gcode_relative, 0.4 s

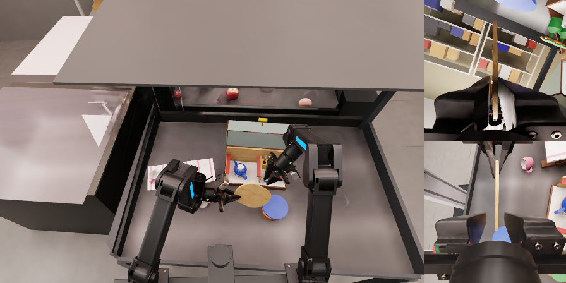R 349 -184 309, -33 52 -79, 94 8 -34, 29. L 317 -65 236, 0 -98 -20, 94 7 -33, 6. Camera -84 30 1219, 57 0 -82, -3 -100 -2

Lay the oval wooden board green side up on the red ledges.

T1 G91 G1 X-4.8 Y11.1 Z-13.1 A-1.6 B-0.1 C0.7 S28.1
T2 G91 G1 X0.0 Y0.0 Z0.0 A0.0 B0.0 C0.0 S0.0
